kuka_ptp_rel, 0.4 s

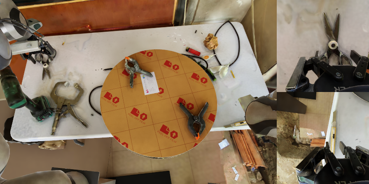R joints -22 -5 9 -169 -2 164 60, 318 -380 46, 0 -1 -100, 95 32 0, 36. L joints 20 42 7 -95 -5 128 13, 570 591 18, -15 -5 -99, -28 96 0, 88. Camera 93 21 763, 41 8 -91, 9 -100 -5

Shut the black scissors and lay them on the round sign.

R: PTP_REL {A1 -0.34, A2 1.77, A3 -0.18, A4 0.22, A5 -1.80, A6 1.51, A7 1.26}
R: GRIP(36.3)
L: PTP_REL {A1 -0.11, A2 0.20, A3 0.07, A4 -0.03, A5 -0.02, A6 0.16, A7 -0.29}
